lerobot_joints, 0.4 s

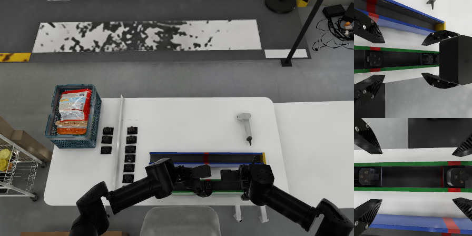R joints -29 -53 63 -104 22 48 63, 351 -291 45, 0 0 -100, 100 -3 0, 94. L joints -45 20 -78 -88 18 38 -31, 357 -140 84, -2 -62 -78, -100 3 0, 71. Camera 70 6 1362, 45 0 -90, -4 -100 -1
{"right_j1.pos": -29.1, "right_j2.pos": -53.0, "right_j3.pos": 63.0, "right_j4.pos": -104.4, "right_j5.pos": 22.1, "right_j6.pos": 47.8, "right_j7.pos": 62.5, "right_grip.pos": 100, "left_j1.pos": -45.0, "left_j2.pos": 19.8, "left_j3.pos": -78.4, "left_j4.pos": -87.7, "left_j5.pos": 18.0, "left_j6.pos": 37.7, "left_j7.pos": -31.4, "left_grip.pos": 76}

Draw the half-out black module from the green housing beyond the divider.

{"right_j1.pos": -29.1, "right_j2.pos": -53.0, "right_j3.pos": 63.0, "right_j4.pos": -104.5, "right_j5.pos": 22.1, "right_j6.pos": 47.8, "right_j7.pos": 62.5, "right_grip.pos": 100, "left_j1.pos": -45.0, "left_j2.pos": 19.8, "left_j3.pos": -78.5, "left_j4.pos": -87.5, "left_j5.pos": 17.9, "left_j6.pos": 38.0, "left_j7.pos": -31.4, "left_grip.pos": 77}
